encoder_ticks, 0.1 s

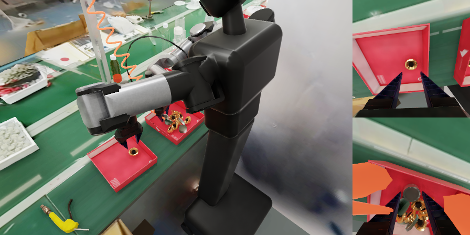R joints -80 -10 88 -70 -75 70 -28, 291 54 24, 0 0 -100, 34 -94 0, 60. L joints -54 85 -79 -120 70 58 44, 246 314 75, 0 0 -100, -18 -98 0, 52. Camera -317 657 942, 44 -51 -73, -74 -67 2
1134,1937,3051,1252,1190,2848,1725,60,1432,3014,1144,682,2846,2710,2545,52

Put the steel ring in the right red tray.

1140,1942,3055,1262,1192,2843,1720,56,1432,3014,1144,682,2846,2710,2545,53
